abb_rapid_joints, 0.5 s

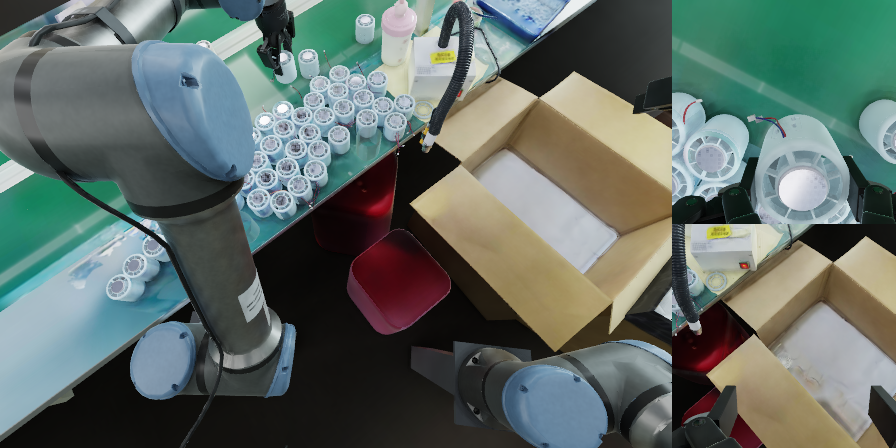R joints -71 -53 -111 -77 81 14, 372 -362 419, 49 0 -87, 3 -100 2, 87. L joints -84 -123 -75 -72 90 -68, 713 239 129, 0 -1 -100, 96 -29 0, 57. Camera 76 1 743, 32 8 -94, 11 -99 -5
T_ROB_R: MoveAbsJ [-71.2,-53.2,-111.3,-77.4,81.2,13.9], vmax, fine, tool0;
T_ROB_R: g_MoveTo 87.1;
T_ROB_L: MoveAbsJ [-84.2,-122.9,-75.0,-72.2,90.0,-68.1], vmax, fine, tool0;
T_ROB_L: g_MoveTo 56.6;

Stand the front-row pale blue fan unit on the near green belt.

T_ROB_L: MoveAbsJ [-82.8,-130.1,-73.2,-66.9,90.0,-66.7], vmax, fine, tool0;
T_ROB_L: g_MoveTo 16.7;
